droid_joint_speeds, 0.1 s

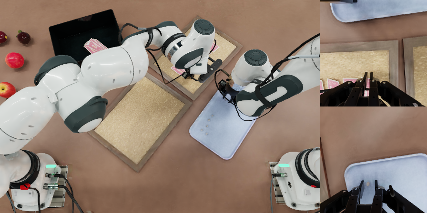R joints 28 11 8 -156 -7 168 88, 311 -282 21, 0 0 -100, -71 -71 0, 29. L joints -62 60 8 -61 -6 121 80, 420 -121 41, 0 1 -100, -71 71 0, 10. Camera -91 12 1038, 34 1 -94, 0 -100 -1

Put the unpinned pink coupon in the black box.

[0.01, 0.01, 0.00, 0.00, 0.00, 0.01, 0.01, 0.68, 0.01, 0.01, 0.00, 0.03, 0.00, -0.01, 0.00, 0.89]
